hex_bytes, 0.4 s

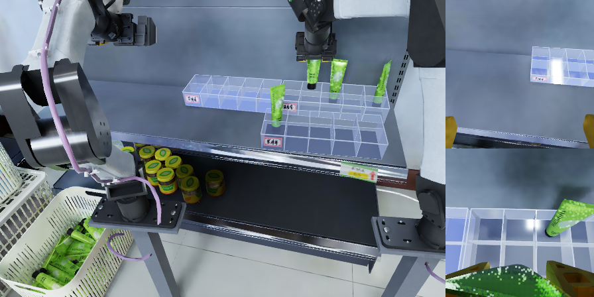R 229 385 841, 18 73 65, 97 -3 -24, 38. L -242 253 741, 13 54 83, 99 1 -16, 93. Camera 1016, -5 64 77, 100 8 0

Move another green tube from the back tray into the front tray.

67478B7229827FA669FFF800800800800800800000
